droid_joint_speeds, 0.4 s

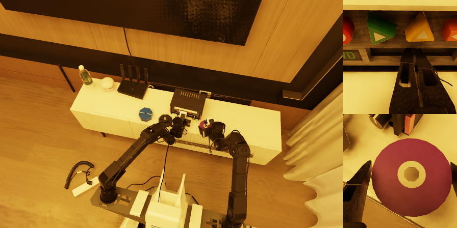R joints 23 114 -58 -47 1 -12, 484 -116 58, 72 40 -57, 49 -87 -1, 80. L joints -36 146 -93 -69 31 11, 560 32 23, 97 -6 -24, -6 -100 0, 0. Camera -202 -51 1320, 49 12 -86, 24 -97 1

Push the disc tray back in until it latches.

[0.00, 0.00, 0.00, 0.00, 0.00, 0.00, 0.61, -0.08, -0.16, 0.31, -0.04, 0.10, -0.04, 1.00]
